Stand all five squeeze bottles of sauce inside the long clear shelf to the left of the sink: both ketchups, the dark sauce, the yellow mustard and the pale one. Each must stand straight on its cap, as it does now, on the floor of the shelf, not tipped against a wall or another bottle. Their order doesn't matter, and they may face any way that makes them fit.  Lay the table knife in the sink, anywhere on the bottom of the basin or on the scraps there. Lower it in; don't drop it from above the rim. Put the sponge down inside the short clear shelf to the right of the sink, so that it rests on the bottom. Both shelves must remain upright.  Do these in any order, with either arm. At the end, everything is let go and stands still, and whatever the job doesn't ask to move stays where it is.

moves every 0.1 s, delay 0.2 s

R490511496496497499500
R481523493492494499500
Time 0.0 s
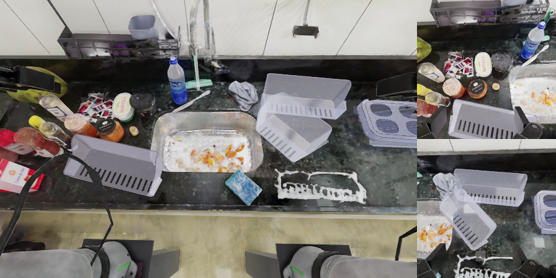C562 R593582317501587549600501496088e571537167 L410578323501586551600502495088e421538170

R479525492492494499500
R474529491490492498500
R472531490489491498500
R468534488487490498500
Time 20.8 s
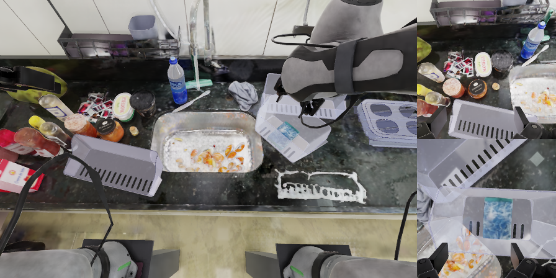C562 R564635349505599509569503428084e572509240 L410578323501586551600502495088e421538170

R465505501510499495500
R459505503511498494500
R464505501509499496500
R462508501509499497500
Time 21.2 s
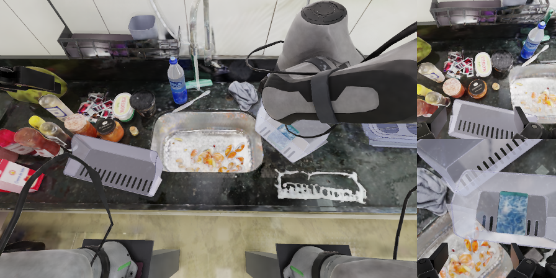C562 R554635349510598517572505430084e570509239 L410578323501586551600502495088e421538170

R461512504509499497500
R456515505510498496500
R463515504508499498500
R461517506507499499500
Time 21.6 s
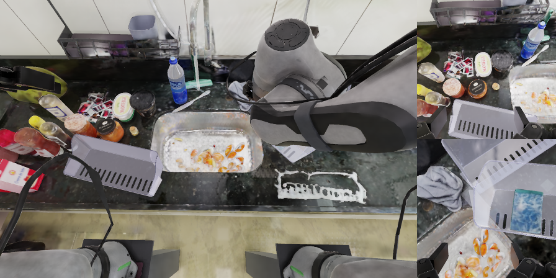C562 R541636350516594530575508435084e568509240 L410578323501586551600502495088e421538170

R460517510507499499500
R455519512508499499500
R461517511505500500500
R460520510505500500500
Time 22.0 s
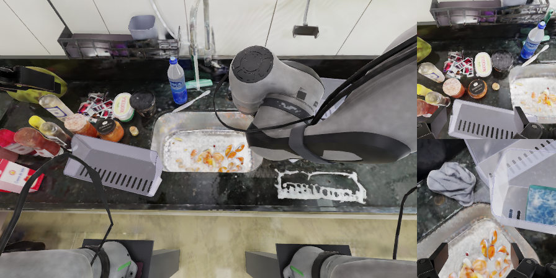C562 R531640350519590539578510439084e566510245 L410578323501586551600502495088e421538170

R460522511505500499500
R456525512506500498500
R464521510504501499500
R463523510505501499500
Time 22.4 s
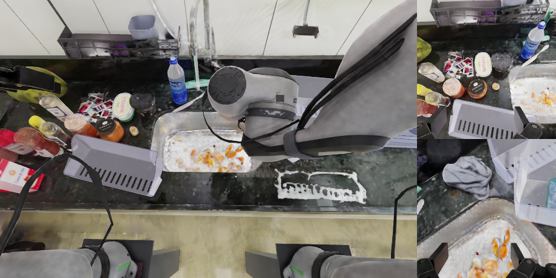C562 R521646351518587545581513442084e565513254 L410578323501586551600502495088e421538170

R462524512506501498500
R458527512507500498500
R465524510505501499500
R464525512505501499500
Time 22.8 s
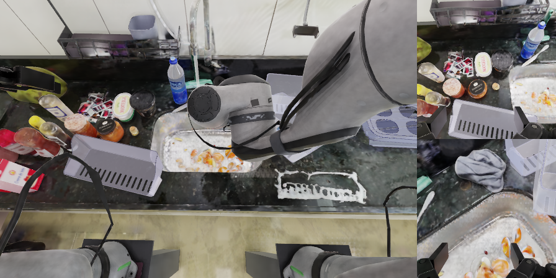C562 R511652353519584550582514445084e562517263 L410578323501586551600502495088e421538170

R463525515506501498500
R459527518507500498500
R466523515506500499500
R465523518505501499500
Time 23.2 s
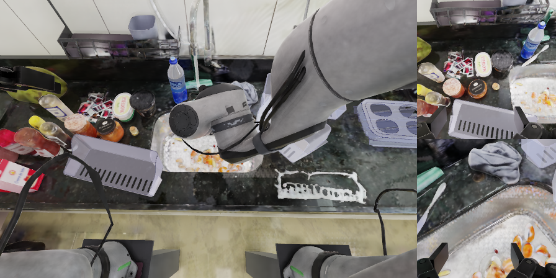C562 R501658354520581555584515448084e557522271 L410578323501586551600502495088e421538170

R465522523505501499500
R461522528505501499500
R467519523504501499500
R467519526504502500500
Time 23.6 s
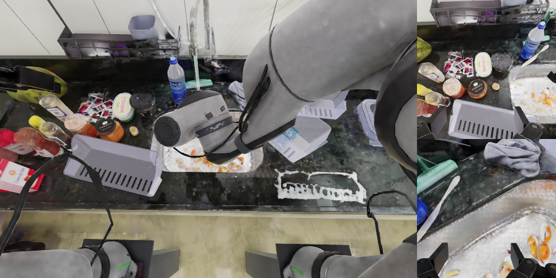C562 R492663357520578559586515451084e552528277 L410578323501586551600502495088e421538170

R467517529503502500500
R467515532503502500500
R470514530503501499500
R474513527
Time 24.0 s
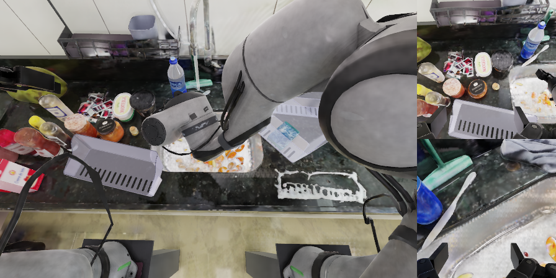C562 R482667364520576562586516452084e546536283 L410578323501586551600502495088e421538170

R479511523
R482509520
R486507517
R489507514501501499500
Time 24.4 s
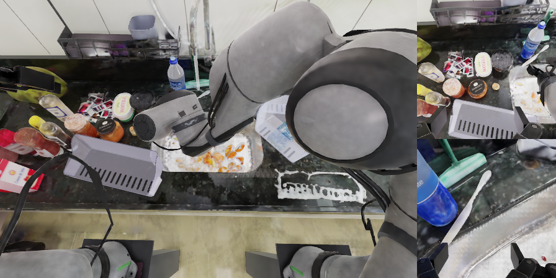C562 R475670370520575563587517453084e542542287 L410578323501586551600502495088e421538170

R491506512
R491506511
R491506511
R492506510501502498500
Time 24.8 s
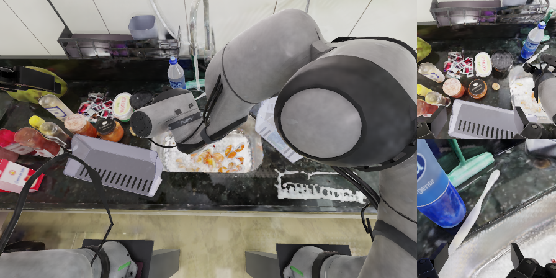C562 R472671374519574564587517453084e540546289 L410578323501586551600502495088e421538170

R495505508
R497505505
R498504504
R500504503
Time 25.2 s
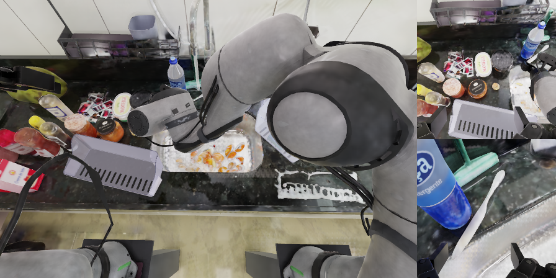C562 R470671375520574565587517454084e539548289 L410578323501586551600502495088e421538170

R500503503
R500503502
R500503500
R500502499
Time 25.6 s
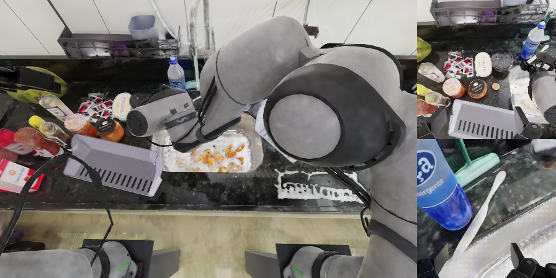C562 R469672376521573565587517453084e538549290 L410578323501586551600502495088e421538170

hold
hold
hold
hold
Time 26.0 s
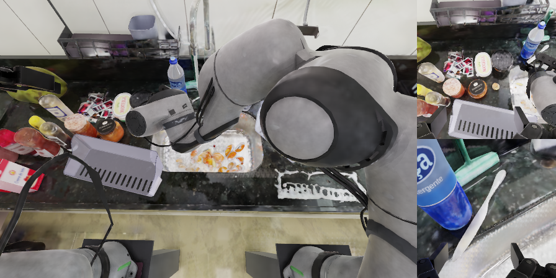C562 R469672376522573565586516452084e538550290 L410578323501586551600502495088e421538170

hold
R501501502
R501503504
R500504505
R499506507
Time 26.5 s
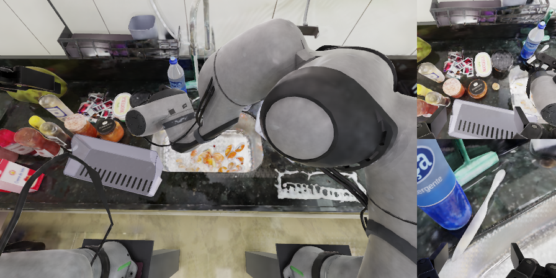C562 R469672377522573564586516452084e538550290 L410578323501586551600502495088e421538170

R498507508
R498507507
R498508507
R497509507
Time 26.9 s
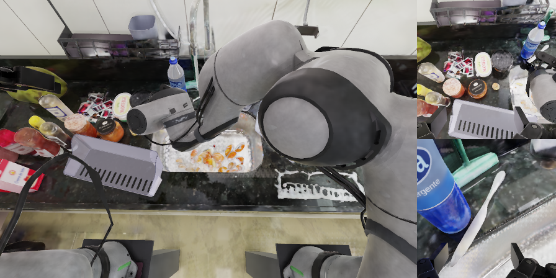C562 R470673378523573564586516452084e537551291 L410578323501586551600502495088e421538170

R497508507500498501500
R497509507
R497509507
R496509506
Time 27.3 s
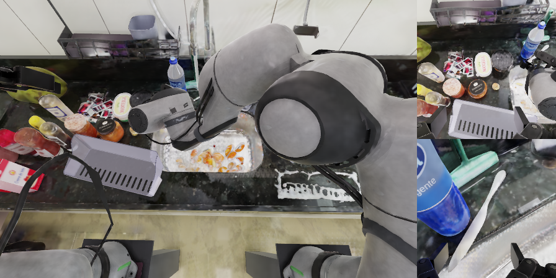C562 R471675380523573564586515451084e537553291 L410578323501586551600502495088e421538170

R495509506501498502500
R494510505501498502500
R494510504501497502500
R494511504501497503500
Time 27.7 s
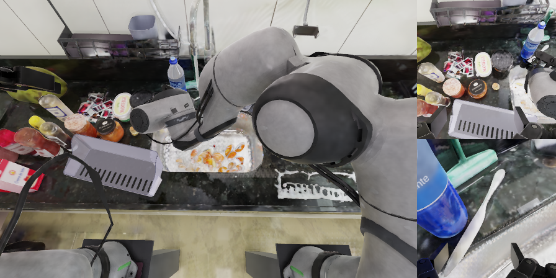C562 R471677381524573564586515451084e537555292 L410578323501586551600502495088e421538170

R494511504501497503500
R494510504501497503500
R493507504501498503500
R494507503501498503500
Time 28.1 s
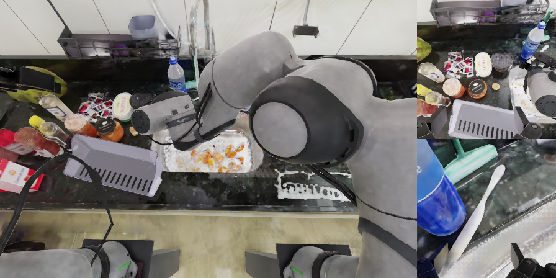C562 R471679381524574563586514451084e536556293 L410578323501586551600502495088e421538170

R494507502501498503500
R495507501501498503500
R495507501501498502500
R495506501501498502500
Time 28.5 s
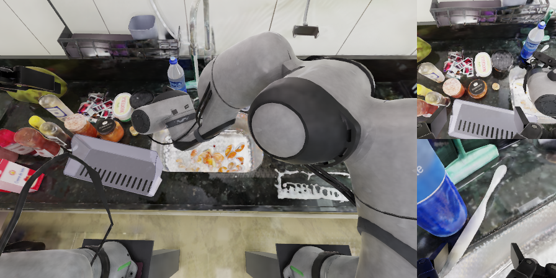C562 R471680382524573564586514451084e536557293 L410578323501586551600502495088e421538170

R495506501501498503500
R496506501501498503500
R497506501
R500500500500500500500
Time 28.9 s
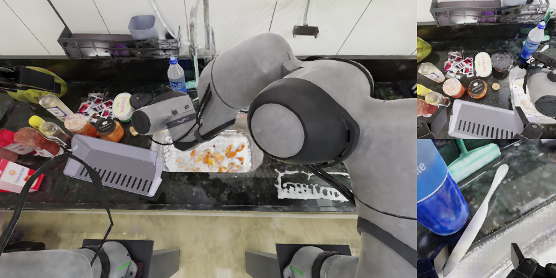C562 R470680382523573564586515452084e536557293 L410578323501586551600502495088e421538170

R500500500
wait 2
R504499495499500498500
R508499490498500497500
R508499490498500497500
R511498486496500494500
R514497483495500492500
R516497480494501491500
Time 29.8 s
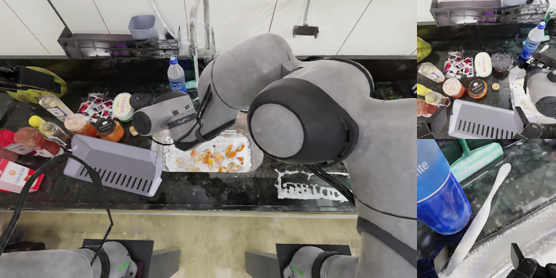C562 R470680382521573565587516453084e536557293 L410578323501586551600502495088e421538170

R516497480495501492500
R517497480495501491500
R517496480495501491500
R516491482495501491500
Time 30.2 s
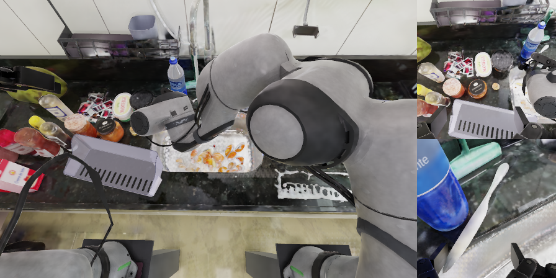C562 R471681380524574563588511453084e535557292 L410578323501586551600502495088e421538170

R514489483495502491500
R512488486496502493500
R510487488497501494500
R508486490498501496500
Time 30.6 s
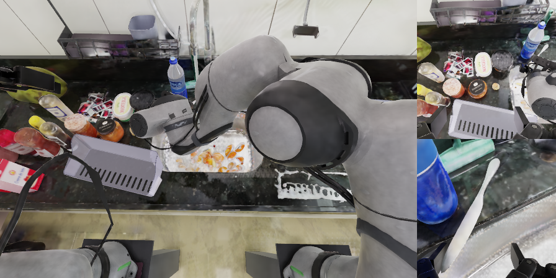C562 R473682377529574561588504453084e535557292 L410578323501586551600502495088e421538170

R508486491498501496500
R508486491498501497500
R507486491498501497500
R506487491498501498500
